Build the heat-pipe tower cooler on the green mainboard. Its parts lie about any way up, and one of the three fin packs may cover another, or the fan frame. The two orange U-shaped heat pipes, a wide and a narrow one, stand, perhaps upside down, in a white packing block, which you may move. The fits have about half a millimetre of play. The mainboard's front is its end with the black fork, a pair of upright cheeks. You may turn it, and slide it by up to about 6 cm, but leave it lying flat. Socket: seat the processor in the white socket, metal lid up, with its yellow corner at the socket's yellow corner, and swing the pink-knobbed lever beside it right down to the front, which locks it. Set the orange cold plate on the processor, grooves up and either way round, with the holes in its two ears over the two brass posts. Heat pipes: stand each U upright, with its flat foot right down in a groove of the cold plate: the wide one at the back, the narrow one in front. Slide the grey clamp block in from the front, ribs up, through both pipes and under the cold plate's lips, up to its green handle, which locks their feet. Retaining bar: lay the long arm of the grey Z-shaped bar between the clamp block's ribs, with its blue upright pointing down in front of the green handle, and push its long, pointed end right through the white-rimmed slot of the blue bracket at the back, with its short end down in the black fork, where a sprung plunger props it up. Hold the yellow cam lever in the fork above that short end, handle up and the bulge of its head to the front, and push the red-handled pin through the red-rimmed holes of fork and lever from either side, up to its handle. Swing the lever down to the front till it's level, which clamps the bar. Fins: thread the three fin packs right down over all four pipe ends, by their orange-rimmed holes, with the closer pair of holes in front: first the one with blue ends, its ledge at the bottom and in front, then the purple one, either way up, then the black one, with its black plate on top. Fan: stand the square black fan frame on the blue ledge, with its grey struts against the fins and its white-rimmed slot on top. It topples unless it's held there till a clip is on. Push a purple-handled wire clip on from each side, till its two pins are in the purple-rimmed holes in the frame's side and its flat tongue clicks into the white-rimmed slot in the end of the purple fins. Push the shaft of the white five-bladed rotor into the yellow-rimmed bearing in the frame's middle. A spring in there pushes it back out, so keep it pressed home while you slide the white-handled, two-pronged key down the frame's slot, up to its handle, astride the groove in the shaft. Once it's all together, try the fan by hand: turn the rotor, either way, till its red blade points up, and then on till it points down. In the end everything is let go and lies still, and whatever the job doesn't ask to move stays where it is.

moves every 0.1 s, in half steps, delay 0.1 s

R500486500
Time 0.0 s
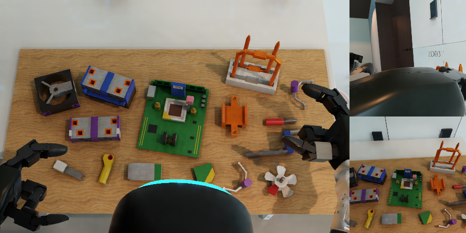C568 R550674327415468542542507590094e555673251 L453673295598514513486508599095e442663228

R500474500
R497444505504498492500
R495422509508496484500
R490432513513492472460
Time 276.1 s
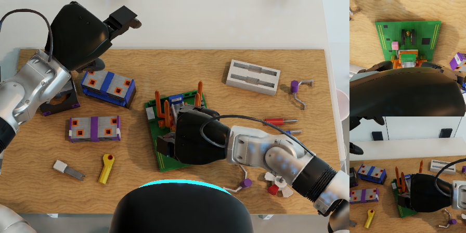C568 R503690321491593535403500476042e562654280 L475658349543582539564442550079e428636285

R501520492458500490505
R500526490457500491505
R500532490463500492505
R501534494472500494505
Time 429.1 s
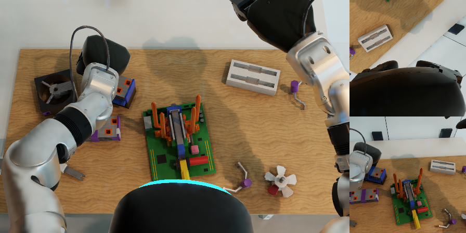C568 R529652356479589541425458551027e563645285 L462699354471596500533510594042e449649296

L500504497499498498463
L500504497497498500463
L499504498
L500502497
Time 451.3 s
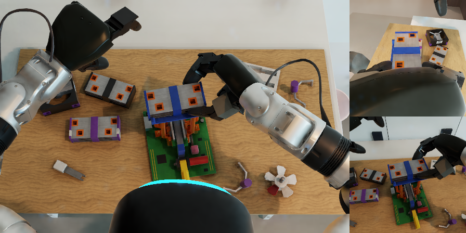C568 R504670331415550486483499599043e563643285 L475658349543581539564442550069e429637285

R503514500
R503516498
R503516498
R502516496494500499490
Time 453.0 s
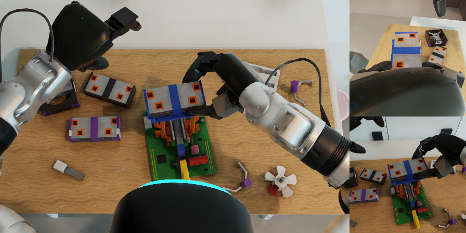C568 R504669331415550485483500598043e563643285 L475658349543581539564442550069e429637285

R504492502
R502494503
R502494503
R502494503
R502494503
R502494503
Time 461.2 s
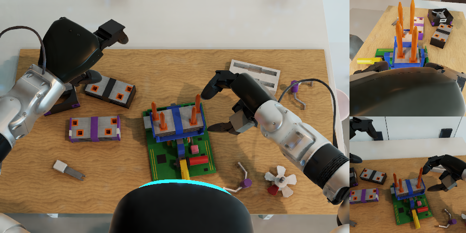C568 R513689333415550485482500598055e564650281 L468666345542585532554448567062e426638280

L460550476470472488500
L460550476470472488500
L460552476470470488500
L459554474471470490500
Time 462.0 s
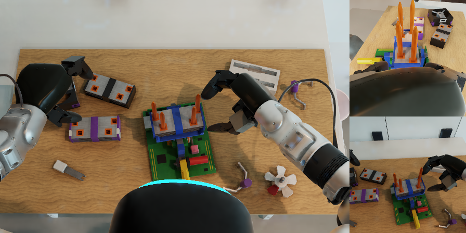C568 R513689333415550485482500598055e564650281 L453685337545588516519473594062e423640273

L458558472470472491500
L471544480478480495500
L478538482481484495500
L481538482483488495500
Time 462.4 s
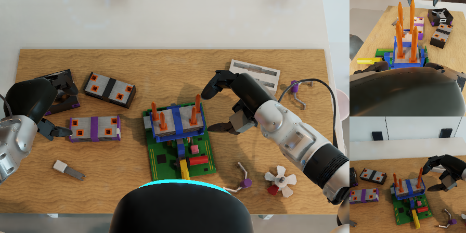C568 R513689333415550485482500598055e564650281 L448692334547588510505486599062e423641272

L482538481483488495500
L485534484485490497500
L488528484488492497500
L490524487489494499500
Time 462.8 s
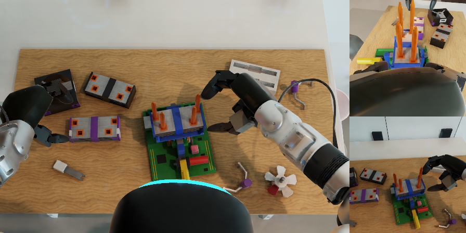C568 R513689333415550485482500598055e564650281 L445697332549587507498493600062e423643272

L496522488492496499500
L503522490494498499500
L504522492
L502522493
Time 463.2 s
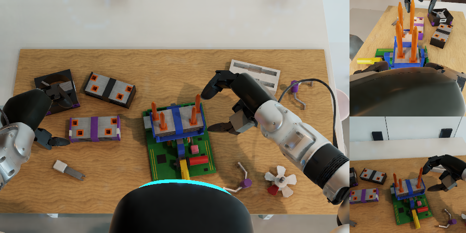C568 R513689333415550485482500598055e564650281 L445699331550586506496495600062e424644272

L501522492
L499518493
L498512491
L499510493
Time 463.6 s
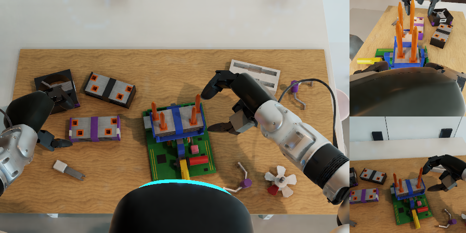C568 R513689333415550485482500598055e564650281 L445701331550586506495496600062e424645272

L501508492
L499508493
L499508493
L499508493
L499506496
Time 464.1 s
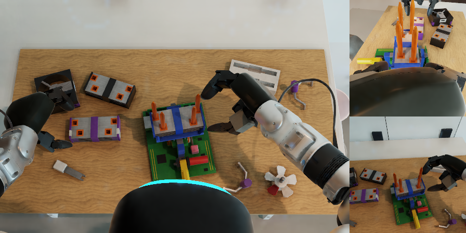C568 R513689333415550485482500598055e564650281 L445701331550586506495496600062e424646272

hold
hold
hold
hold
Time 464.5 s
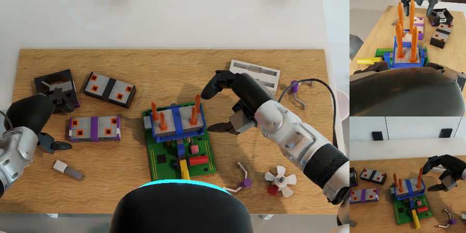C568 R513689333415550485482500598055e564650281 L445702330550587505496497600062e424646272

L503504500
L506508501
L508512501
L507512502
L507512502
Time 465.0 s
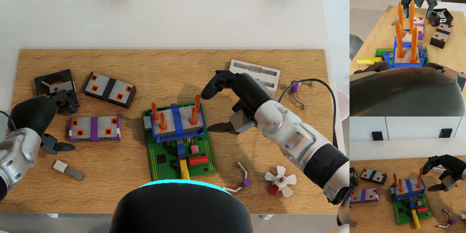C568 R513689333415550485482500598055e564650281 L447704330550586505496497600062e425647273

L505512503
L502508503
L502506503
L504508502
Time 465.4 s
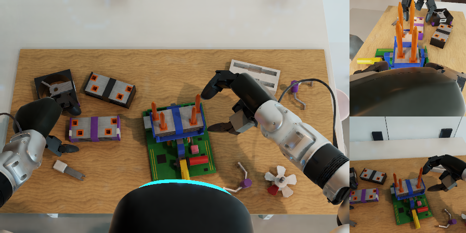C568 R513689333415550485482500598055e564650281 L448705330550587505496497600062e426649273

L504506502
L502508503
L505510503
L505506503
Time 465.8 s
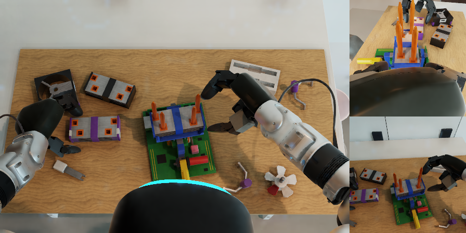C568 R513689333415550485482500598055e564650281 L449707330550587505496497600062e426650273

L501502502501500502460
L500498503501500502460
L500498503500500500460
L500498503500500500463
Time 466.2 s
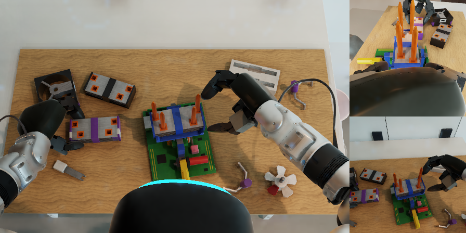C568 R513689333415550485482500598055e564650281 L449708330550587505496497600042e427650274

L500498503500500500463
L501498502500502500463
hold
hold
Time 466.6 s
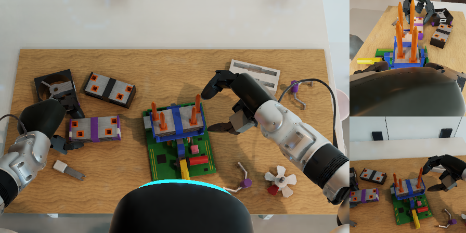C568 R513689333415550485482500598055e564650281 L449708331549587505496497600042e427650274

hold
hold
R507490502
R514480504
R520462512510494490500
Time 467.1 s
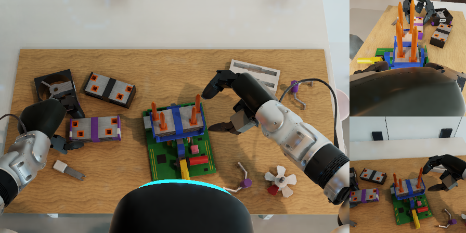C568 R514688333415550485482500598055e565649281 L449708331550587505496497600042e427650274

R522450521522490480500
R520450525530488473500
R517460522532486472500
R516464523532486472500
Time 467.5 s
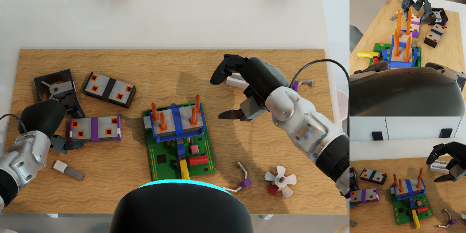C568 R518679337422562489476488596055e567644281 L449708331550587505496497600042e427650274

R516464523532488472500
R514464524532488472500
R514464524532488472500
R516464526533488471500
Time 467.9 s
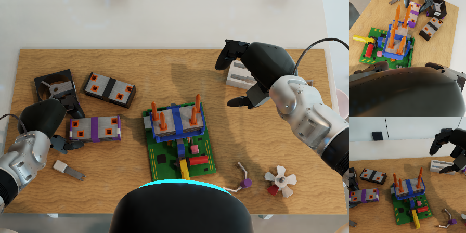C568 R520674340432573495467476591055e567640282 L449708331550587505496497600042e427650274

R518464526533488471500
R518464526533488471500
R517462528533488471500
R518462529533490471500
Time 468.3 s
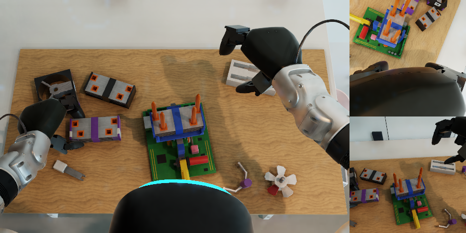C568 R522667344445583504455466583055e568636283 L449708331550587505496497600042e427650274

R521462529533490471500
R521462529533490471500
R521462529535490470500
R521462529535490470500
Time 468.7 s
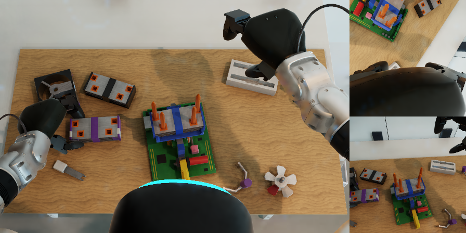C568 R524661349460590519441459570055e567632284 L449708331550587505496497600042e427650274

R522460528533490471500
R524460530533490471500
R522460531533490471500
R519468523527492479500
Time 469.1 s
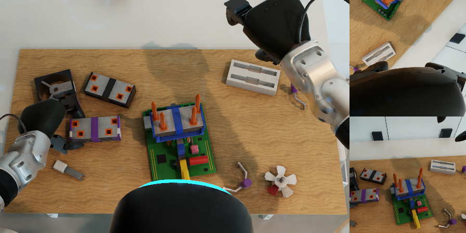C568 R527654353473590534429457556055e567630284 L449708331550587505496497600042e427650274

R514478517519496485500
R509486511509500493500
R507490509506502495500
R505492506
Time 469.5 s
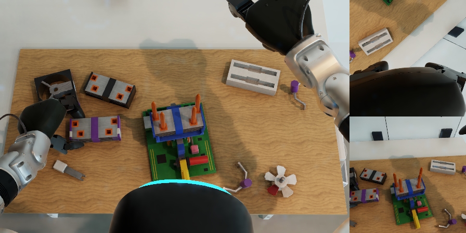C568 R528653355477589539425458552055e567629284 L449708331550587505496497600042e427650274

R505492506
R504492505
R504492505
R504494505
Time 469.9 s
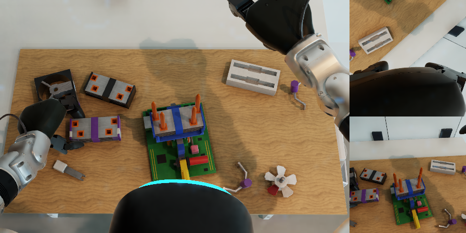C568 R528652355478589540425458551055e567628284 L449708331550587505496497600042e427650274

R504494505
R502496503
hold
hold
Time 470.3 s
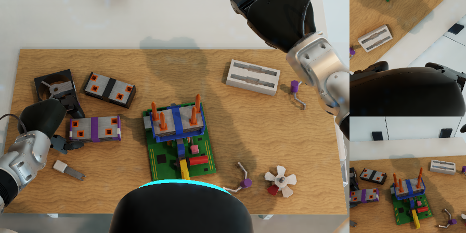C568 R529652355478589541425458552055e567628284 L449708331550587505496497600042e426650274

hold
L500488500
L500474500
L511434501492496496490
L522400505484492492490
L541394506472486487490
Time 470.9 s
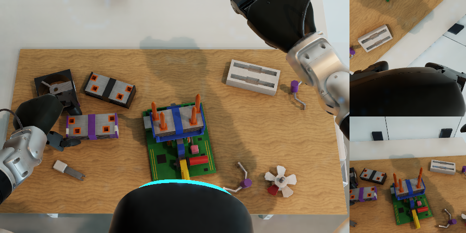C568 R529652355478589541425458552056e567628284 L449700331549587503496499600042e425646274

L551408503462484482490
L552418502456482484490
L545418502456480487490
L550416501456480489490
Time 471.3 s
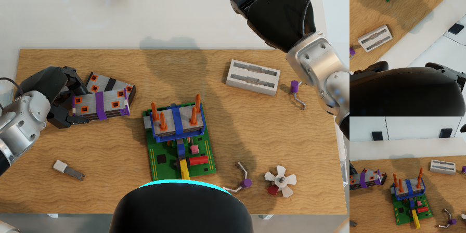C568 R529652355478589541425458552056e567628284 L457680334556582489487522597042e426636280

L556416499453482489490
L563414498454482493490
L562416497456480499490
L571428492472486510490
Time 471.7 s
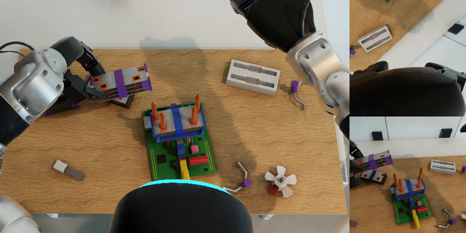C568 R529652355478589541425458552056e567628284 L470663335561575475482545587042e434628291

L577438490488494517490
L564472484509502521490
L549496484525506518490
L540518476530510512490
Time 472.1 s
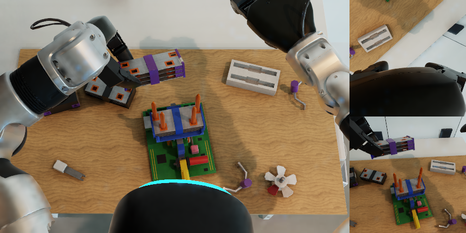C568 R529652355478589541425458552056e567628284 L481655334553582479475539589042e444621298

L542518479536514507490
L538518480541514503490
L536518484544512501490
L529520485540510499490e485504491
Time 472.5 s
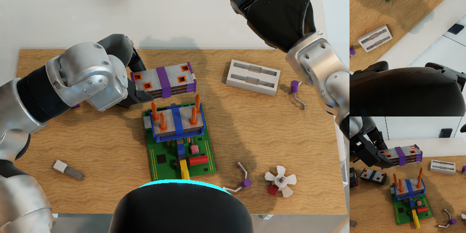C568 R529652355478589541425458552056e567628284 L486659331548588496480515597042e443624298

L521524488533508497490e488504492
L518524491526506497490
L516518495522504498490
L510512500514502499490
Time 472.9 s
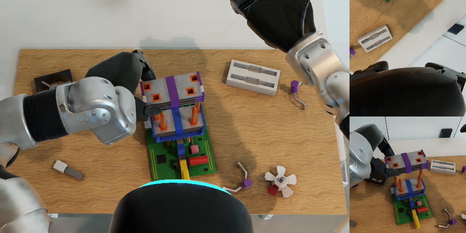C568 R529652355478589541425458552056e567628284 L488663329548587508483500599042e441626297

L507510499507502499490
L506512501
L507512499
L507514499
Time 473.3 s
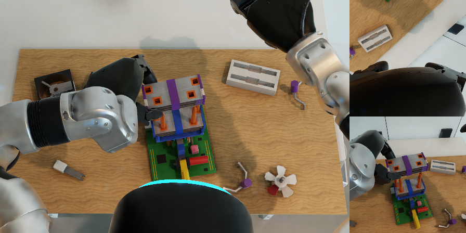C568 R529652355478589541425458552056e567628284 L489666329548587511483497598042e440628297

L507508502
L506504501
L506500501
L507500499
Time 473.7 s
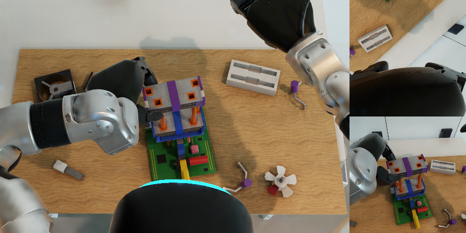C568 R529652355478589541425458552056e567628284 L489667329548587512483496598042e441629297

L507500499
L506500501
hold
hold
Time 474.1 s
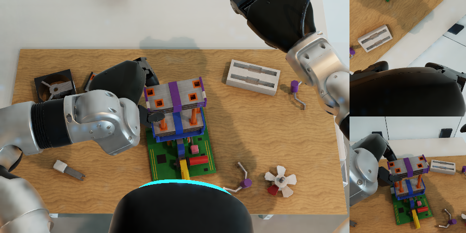C568 R529652355478589541425458552056e567628284 L489667329549587512484496599042e441629297

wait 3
L502504499
L503506498501502502490
L502508499
L500510500
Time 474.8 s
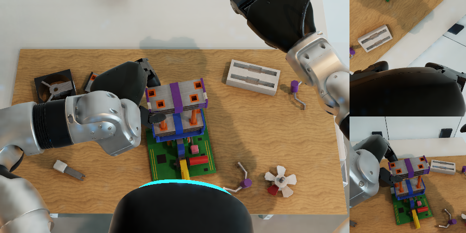C568 R529652355478589541425458552056e567628284 L490668329549587511485496599042e441630297

L499512498
L499512498
L500510500
L500510500
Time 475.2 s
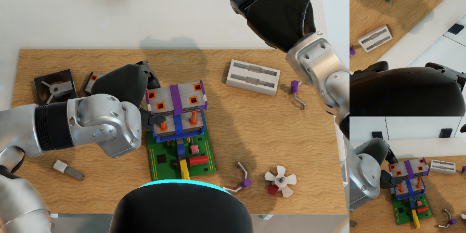C568 R529652355478589541425458552056e567628284 L490670329548587512484495599042e441631297

L500506500
L498504501
hold
hold
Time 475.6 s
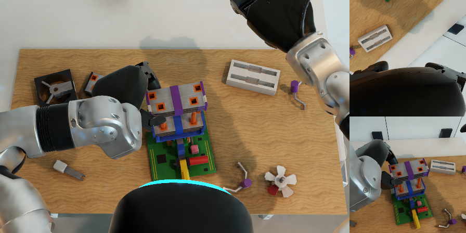C568 R529652355478589541425458552056e567628284 L490671329548587512485495599042e441632297

L499518498
L499534498
L498542501
L500542503
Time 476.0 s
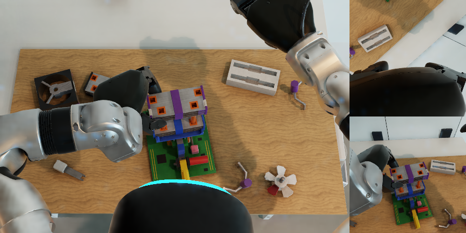C568 R529652355478589541425458552056e567628284 L490674328549587511485496599042e441634297

L498526504
L498522504
L497522502
L496528501
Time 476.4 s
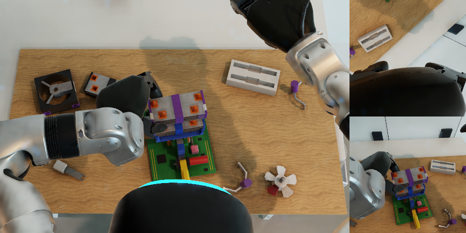C568 R529652355478589541425458552056e567628284 L490679329549586512485495599042e442637297

L496526498
L496530495
L495532494495500504490
L494534492494500505490
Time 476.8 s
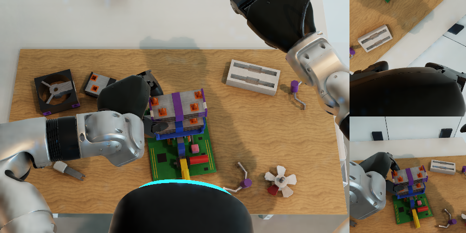C568 R529652355478589541425458552056e567628284 L491680331550585515484491598043e442638296

L493534488491500505490
L493536488491500505490
L492538486489500506490
L492538483489502506490
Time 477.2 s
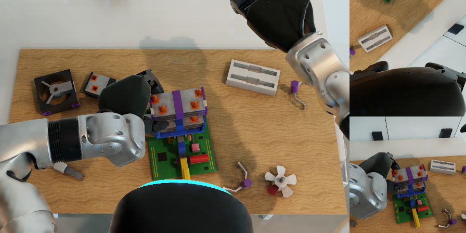C568 R529652355478589541425458552056e567628284 L491681332551584518484489598043e442639296

L491536482488502507490
L489536480488500507490
L487536480486500508490
L488536479486500508490
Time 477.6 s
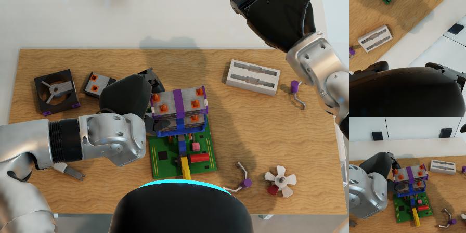C568 R529652355478589541425458552056e567628284 L491681332552584519484488598043e442639296

L488536479486500508490
L489536480486500508490
L488536479485500507490
L491528482482502509490
L493522485479504509490
L494516487478504510490
L497508487479504509490
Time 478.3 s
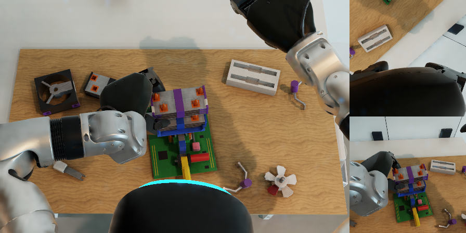C568 R529652355478589541425458552056e567628284 L491682332550586513486493599043e443638297

L498498494482504507490
L500490497484504505490
L503496498490504503490
L503502498493502501490
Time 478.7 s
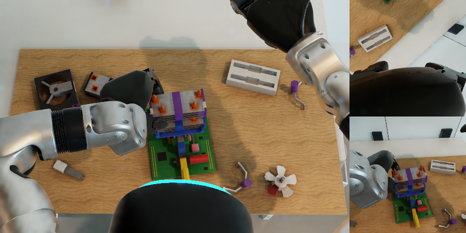C568 R529652355478589541425458552056e567628284 L491682331546589506487500599043e444636298

L503504498
L503508498
L505510496
L505514496
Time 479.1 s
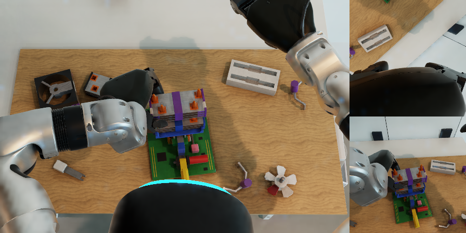C568 R529652355478589541425458552056e567628284 L491682332546589504488501599043e444636298

L503512495
L503508495
L503506495
L503506495
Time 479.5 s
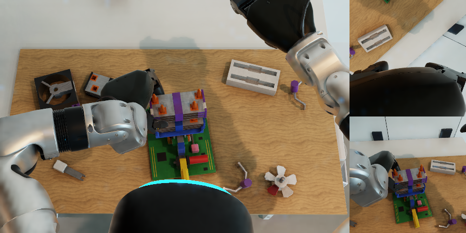C568 R529652355478589541425458552056e567628284 L491683332546589504488501599043e444637298

L503506495
L503506495
L503506495
L503506495
L503510495
L503514495
L503518495
L503518495
L503518495
L503518495
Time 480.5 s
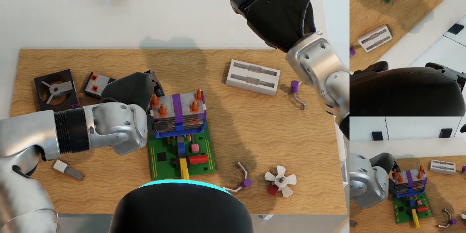C568 R529652355478589541425458552056e567628284 L491685332546589504488501599043e444637298

L503514495
L503510495
L503508495
L503508495
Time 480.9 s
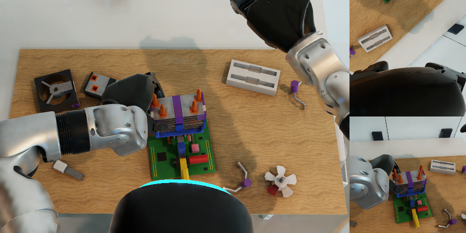C568 R529652355478589541425458552056e567628284 L491686332546589504488502599043e445638298

L503506495
L503506495
L503506495
L503506495
L503504498500500500524
L503502500500500500524
L503502500500500500519
L498500501500500500512
L494494499500500500508
